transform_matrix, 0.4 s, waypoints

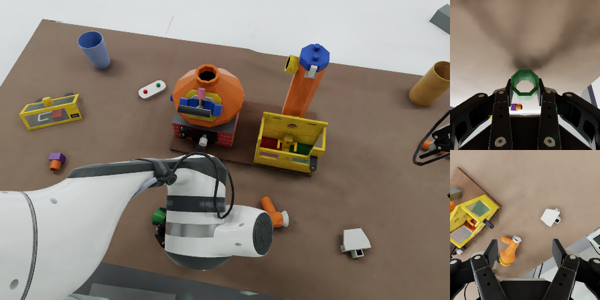R 399 -329 300, 7 24 -97, -74 -64 -22, 75. L 290 192 32, 13 69 -71, -98 18 0, 36. Camera 140 4 763, 45 8 -89, 19 -98 1
right matrix: 0.668 -0.740 0.074 0.399 -0.732 -0.636 0.244 -0.329 -0.134 -0.217 -0.967 0.300; gripper: 0.075
left matrix: -0.131 -0.983 0.126 0.290 -0.698 0.181 0.693 0.192 -0.704 0.003 -0.710 0.032; gripper: 0.036

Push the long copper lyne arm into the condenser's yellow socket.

right matrix: 0.668 -0.740 0.074 0.399 -0.732 -0.636 0.245 -0.329 -0.134 -0.218 -0.967 0.300
left matrix: -0.131 -0.983 0.125 0.290 -0.698 0.181 0.693 0.192 -0.704 0.004 -0.710 0.032; gripper: 0.050
